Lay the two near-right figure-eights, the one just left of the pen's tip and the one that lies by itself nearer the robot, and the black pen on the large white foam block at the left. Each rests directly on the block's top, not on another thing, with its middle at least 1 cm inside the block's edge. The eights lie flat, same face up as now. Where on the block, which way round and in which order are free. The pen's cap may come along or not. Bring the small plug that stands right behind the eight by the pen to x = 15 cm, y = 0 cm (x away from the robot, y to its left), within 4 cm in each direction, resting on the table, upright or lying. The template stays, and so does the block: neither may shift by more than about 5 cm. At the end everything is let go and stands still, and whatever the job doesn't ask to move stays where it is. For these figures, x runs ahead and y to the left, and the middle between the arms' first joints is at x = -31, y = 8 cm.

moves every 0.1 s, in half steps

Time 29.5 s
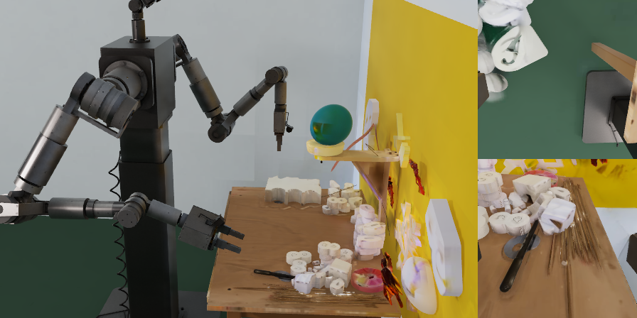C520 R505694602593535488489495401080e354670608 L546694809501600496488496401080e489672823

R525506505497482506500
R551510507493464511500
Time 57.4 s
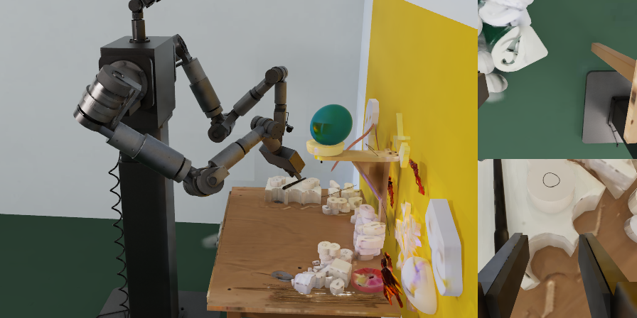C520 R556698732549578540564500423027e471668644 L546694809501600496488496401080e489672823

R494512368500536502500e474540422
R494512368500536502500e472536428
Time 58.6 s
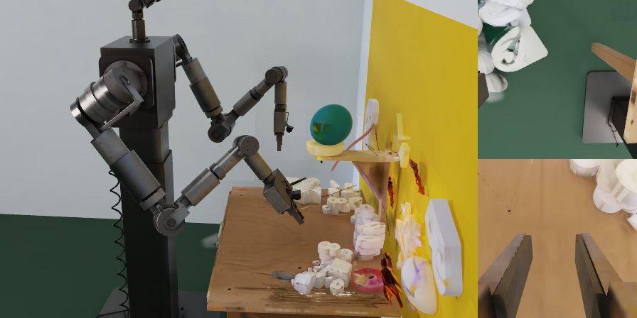C520 R553703651561579490483500401023e452683616 L546694809501600496488496401080e489672823

R492508370500536500500
R493510372500532502500
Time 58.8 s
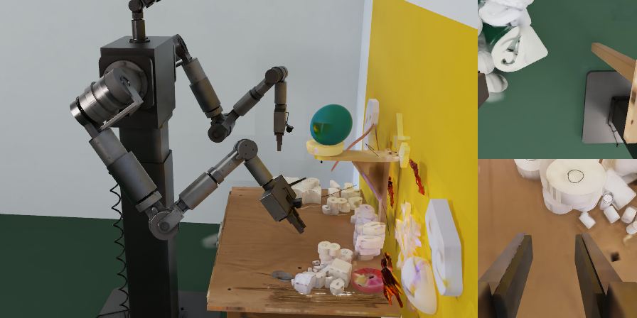C520 R552704637559579482471500404023e450683612 L546694809501600496488496401080e489672823

R495508378500530500500
R500526400498524500500e478506480
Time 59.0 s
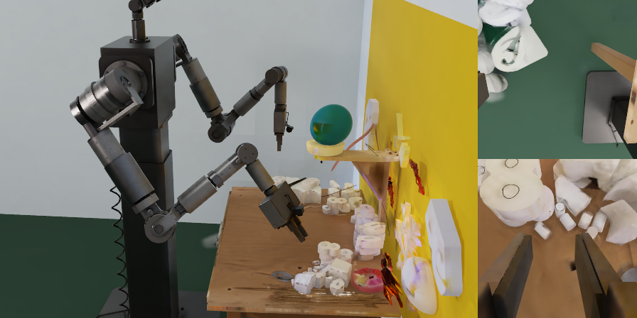C520 R552705625557578476461500408023e448684609 L546694809501600496488496401080e489672823

R504544425498518500500e477508492
R506554461500510502500
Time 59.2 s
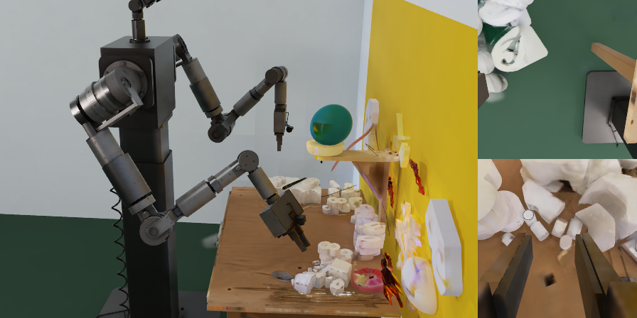C520 R553709619556578473456500410023e446684608 L546694809501600496488496401080e489672823

R508552483
R503530494
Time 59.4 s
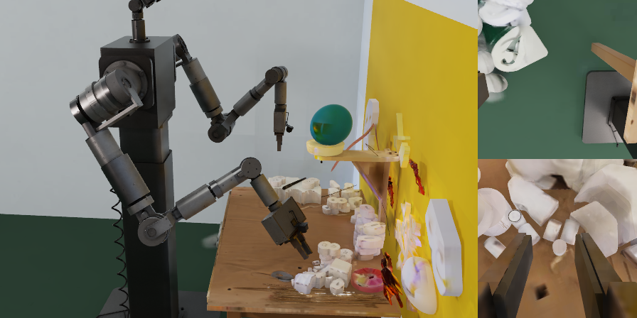C520 R554714617555579472455500411023e445685608 L546694809501600496488496401080e489672823

R498510498
hold
